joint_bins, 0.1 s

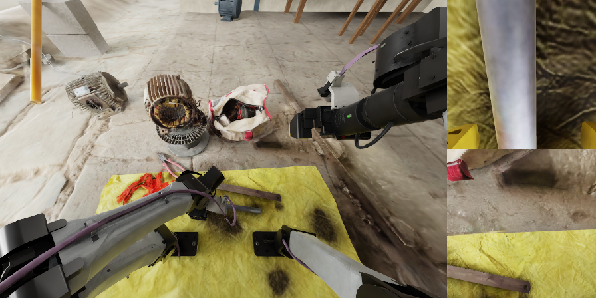R joints -12 76 96 -83 -7 -11, 273 -237 319, 46 3 -89, 2 -100 -2, 94. L joints -41 77 31 -45 -1 57, 130 90 14, -1 1 -100, -99 13 1, 60. Camera 53 7 582, 52 0 -85, 0 -100 0

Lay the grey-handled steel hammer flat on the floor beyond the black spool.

128 128 128 128 128 128 255 128 128 128 128 128 128 162
